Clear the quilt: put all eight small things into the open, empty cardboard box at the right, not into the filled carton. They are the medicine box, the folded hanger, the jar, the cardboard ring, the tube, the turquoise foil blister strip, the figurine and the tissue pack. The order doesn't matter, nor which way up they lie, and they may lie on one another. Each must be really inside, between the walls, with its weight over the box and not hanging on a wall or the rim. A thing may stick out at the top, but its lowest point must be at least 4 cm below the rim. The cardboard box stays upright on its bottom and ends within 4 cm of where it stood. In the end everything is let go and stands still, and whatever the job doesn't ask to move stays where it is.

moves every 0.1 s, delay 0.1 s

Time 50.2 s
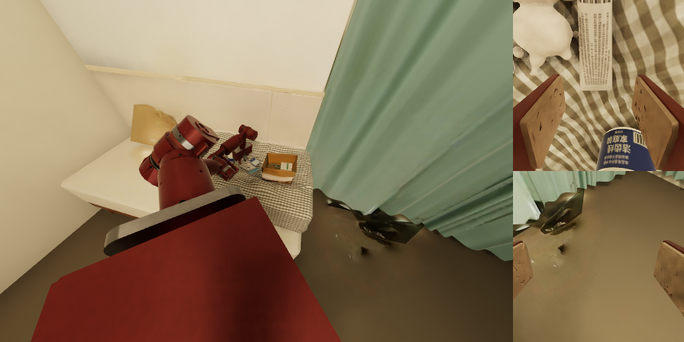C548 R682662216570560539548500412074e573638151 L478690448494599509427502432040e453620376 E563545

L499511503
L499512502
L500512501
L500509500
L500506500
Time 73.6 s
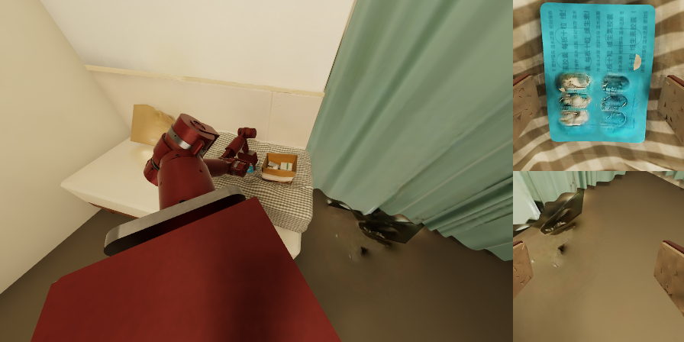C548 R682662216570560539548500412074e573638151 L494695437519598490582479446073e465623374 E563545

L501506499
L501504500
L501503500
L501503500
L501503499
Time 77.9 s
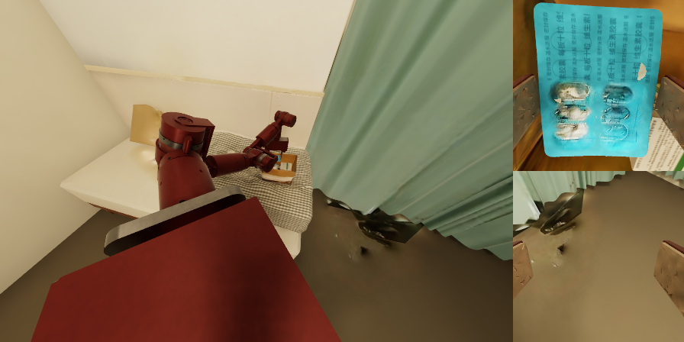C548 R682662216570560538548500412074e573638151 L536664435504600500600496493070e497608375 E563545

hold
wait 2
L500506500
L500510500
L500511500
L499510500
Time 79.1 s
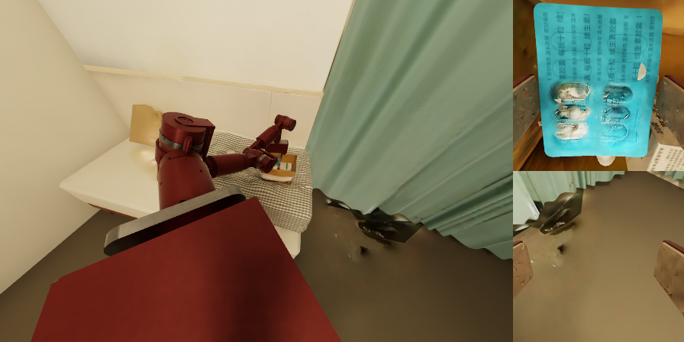C548 R682662216570560539548500412074e573638151 L537670436504600501600496493070e497608375 E563545

L500503500501500500514
hold
hold
hold
hold
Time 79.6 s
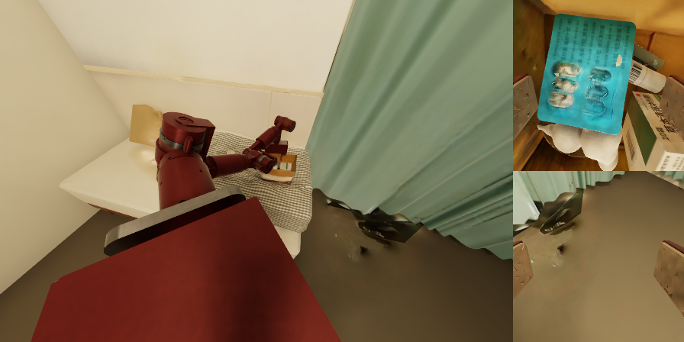C548 R682662216570560539548500412074e573638151 L536671436504600501600496493075e497609375 E563545

hold
hold
L500494500
L499488500
L500489500
L500490500
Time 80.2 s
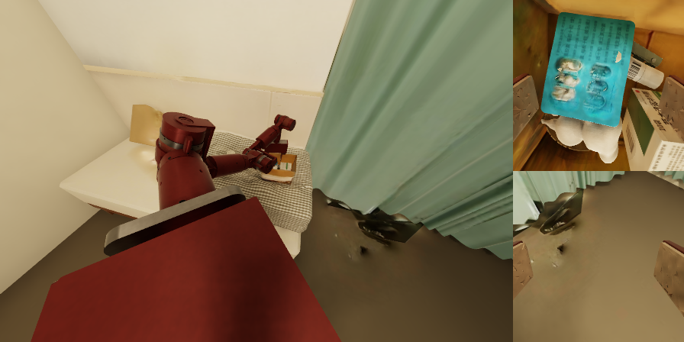C548 R682662216570560539548500412074e573638151 L536668435504600501600496493075e497609375 E563545

L500489500
L500493500
hold
hold
hold
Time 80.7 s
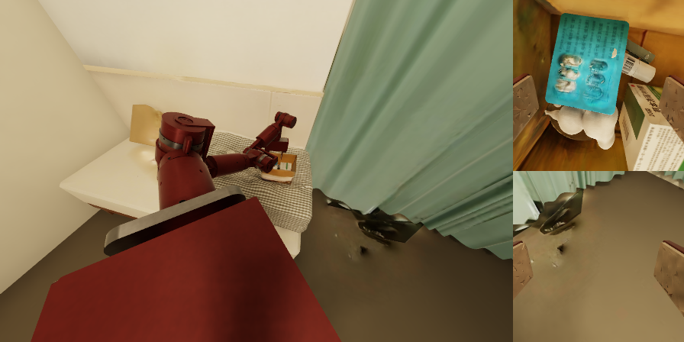C548 R682662216570560539548500412074e573638151 L536665435504600501600496493075e497609375 E563545

L496500503501498499500e497502500
L484497512504493499500e489510499
L469493520509487498500e481518497
L457488525512482497500e474523494
L452486522512482498500e472522494
L458486517510485498500e475517495
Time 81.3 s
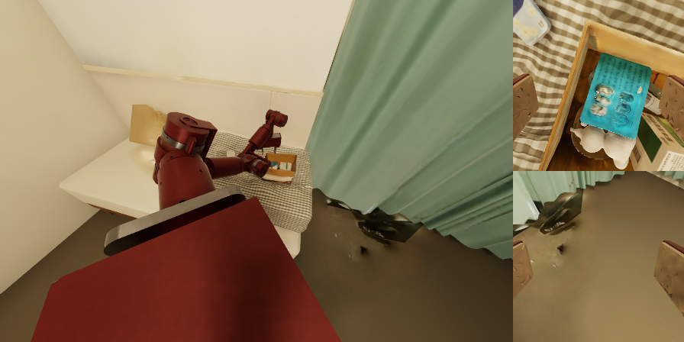C548 R682662216570560539548500412074e573638151 L523660444507598517599491513075e490615373 E563545

L472490510507490498500e484511496
L489497503503496500500e494504498
L498500500
hold
hold
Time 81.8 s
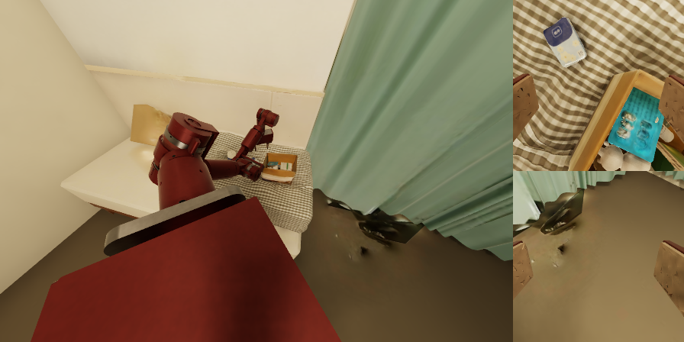C548 R682662216570560539548500412074e573638151 L513656448506596526596487525075e483620372 E563545

hold
L497506503499497499500e498500501
L491520508497489498500e493500503
L484536513496481497500e488501504
L478547515495475496500e485502504
L475550512495474496500e485502504
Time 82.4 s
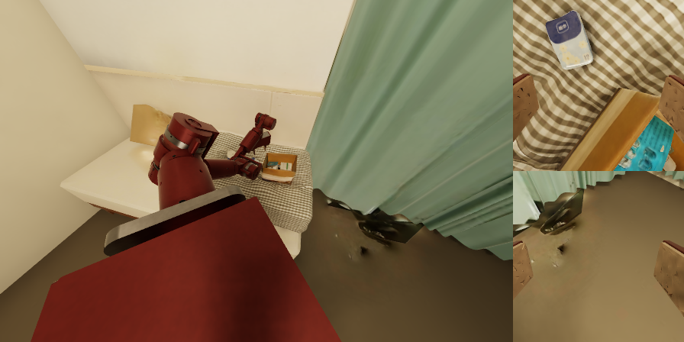C548 R682662216570560539548500412074e573638151 L509668452504597522588486546075e480620373 E563545

L478542507496478496500e487502503
L485527504497486497500e491501502
L493511501499495499500e497500501
L498502500
hold
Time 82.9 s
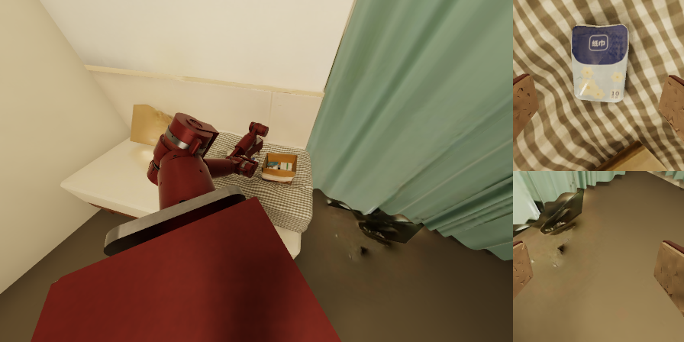C548 R682662216570560539548500412074e573638151 L500683455503598518571485569075e475620374 E563545

hold
hold
L500506502500500500491
L500512503501501499491
L499513502
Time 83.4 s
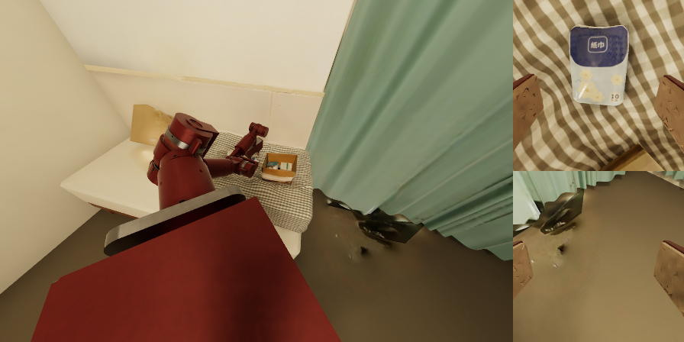C548 R682662216570560539548500412074e573638151 L501685455504598519571484568068e475621374 E563545

L498514502501500499500
L500514503
L501513502
L501511502
L500510502
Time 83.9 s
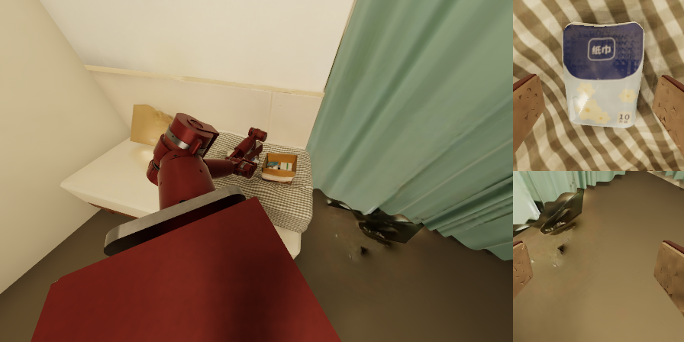C548 R682662216570560539548500412074e573638151 L501693456505598520572483567067e474621374 E563545

L500506502
L500505502
L500505501
L500504501
L500504501
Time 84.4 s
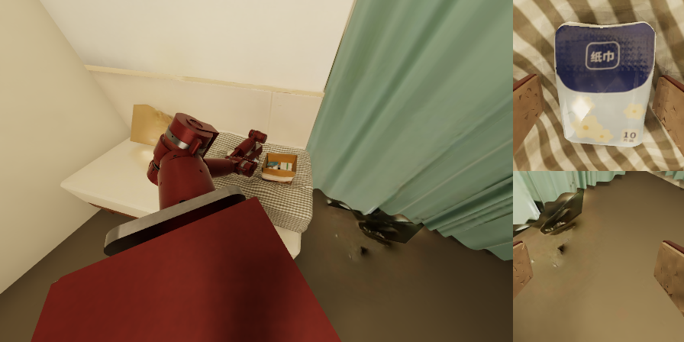C548 R682662216570560539548500412074e573638151 L501696457505598520572483567067e474620375 E563545

L500502501500500500460
L500500500500500500460
L500500500500500500460
L500500500500500500460
L500500500500500500460
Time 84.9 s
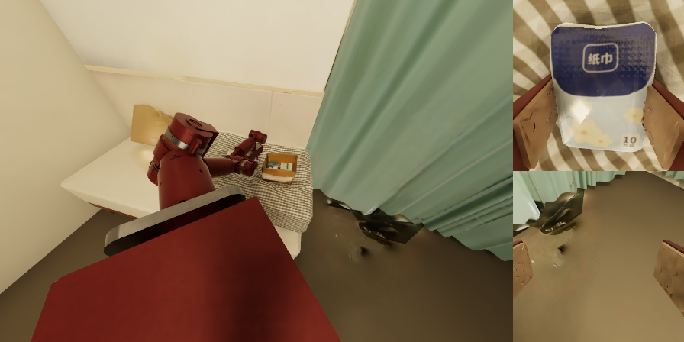C548 R682662216570560539548500412074e573638151 L501696457505598520572483567045e475620375 E563545

L500494500
L500488500
L500487500
L500487500
L500486500
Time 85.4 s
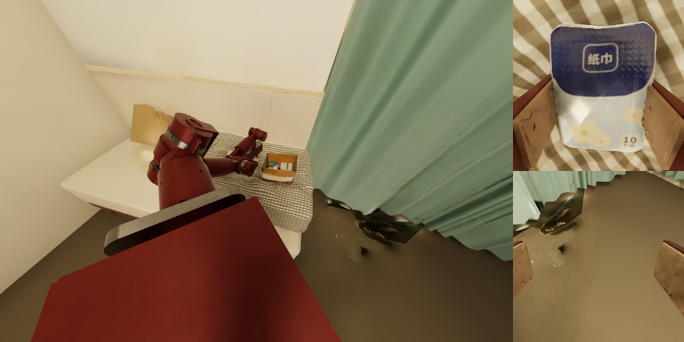C548 R682662216570560539548500412074e573638151 L501691458505598520571482568045e475620375 E563545

L500492500
hold
hold
hold
L502495499e502499500
L509480498498498499490e507494503
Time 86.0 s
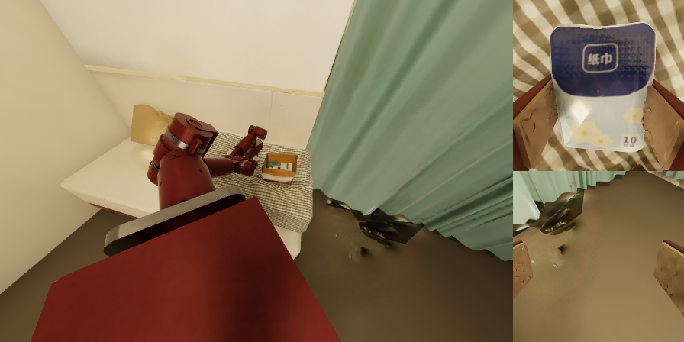C548 R682662216570560539548500412074e573638151 L500689458505598520571482568045e475619375 E563545

L516461497497495499490e514487508
L522446495496494498490e519482510
L521438492495494498490e521479512
L518436490496494498490e521478511
L515440489496494498490e519479510
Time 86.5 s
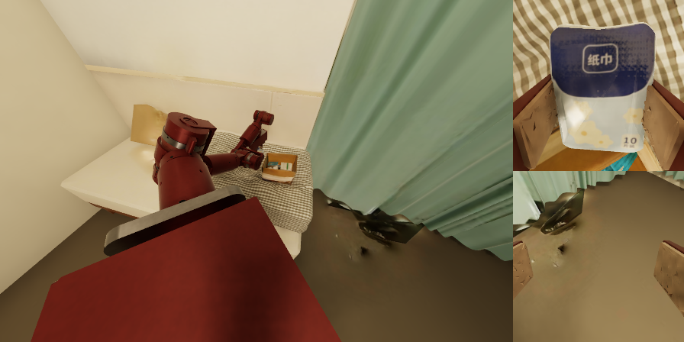C548 R682662216570560539548500412074e573638151 L510660454506599512563487576044e483612380 E563545

L510453489497495499490e515482508
L505471493498497500490e508489504
L501489498e503495502
hold
hold
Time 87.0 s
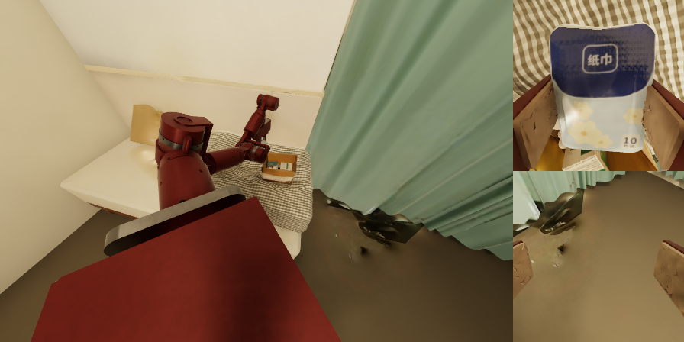C548 R682662216570560539548500412074e573638151 L513647450506599509559489580044e489606382 E563545

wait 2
L514511494499498499490e505503495
L545536480495493497490e517506487
L566552466492490497490e525506481
L555544467493493498490e521505483
L524519484497498499490e510502492
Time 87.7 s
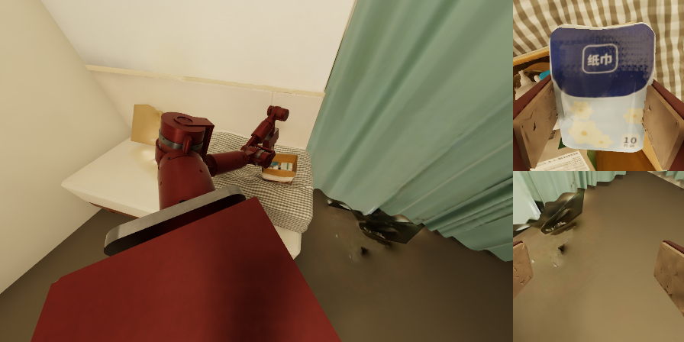C548 R682662215570560538548500412074e572638151 L535664439509600501549494587044e495607377 E563545

L504503497
hold
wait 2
L500506500
L500511500
L500511500
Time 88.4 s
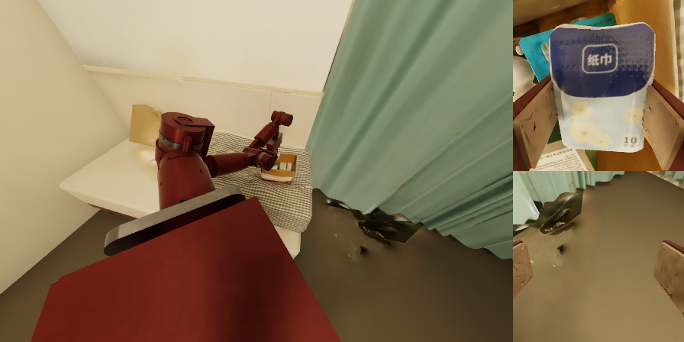C548 R682662216570560539548500412074e573638151 L536667439509600502549494587044e497608375 E563545

L500510500
L500509500
L500508500
L500505500
L500503500
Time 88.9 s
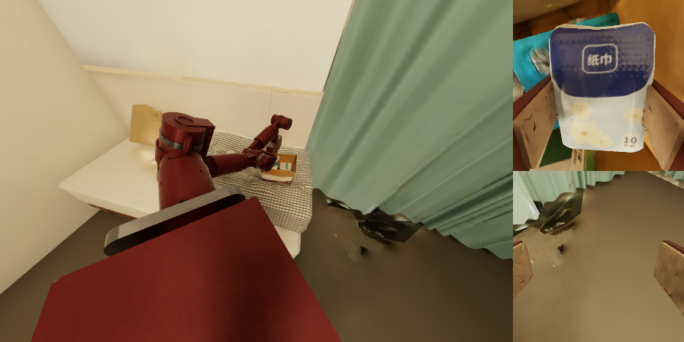C548 R682662216570560539548500412074e573638151 L536671439509600502549494587044e496609375 E563545

L500504500
L499503500500499500514
L499501500500499500512
L500500500500500500507
hold
